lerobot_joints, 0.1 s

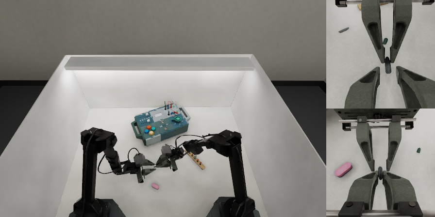R joints 26 33 29 -99 -49 37, 264 34 58, -21 76 -62, 97 25 -1, 5. L joints -17 32 57 57 -59 0, 255 65 49, 23 -82 -52, -96 -28 0, 21. Camera -127 18 975, 67 -1 -74, -1 -100 1
{"right_j1.pos": 26.1, "right_j2.pos": 32.9, "right_j3.pos": 28.9, "right_j4.pos": -99.4, "right_j5.pos": -49.3, "right_j6.pos": 36.7, "right_grip.pos": 7, "left_j1.pos": -17.0, "left_j2.pos": 32.1, "left_j3.pos": 57.1, "left_j4.pos": 57.0, "left_j5.pos": -58.7, "left_j6.pos": -0.1, "left_grip.pos": 31}

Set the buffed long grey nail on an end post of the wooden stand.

{"right_j1.pos": 26.1, "right_j2.pos": 32.9, "right_j3.pos": 28.9, "right_j4.pos": -99.4, "right_j5.pos": -49.3, "right_j6.pos": 36.7, "right_grip.pos": 0, "left_j1.pos": -17.8, "left_j2.pos": 32.0, "left_j3.pos": 56.9, "left_j4.pos": 56.4, "left_j5.pos": -58.1, "left_j6.pos": -0.4, "left_grip.pos": 29}
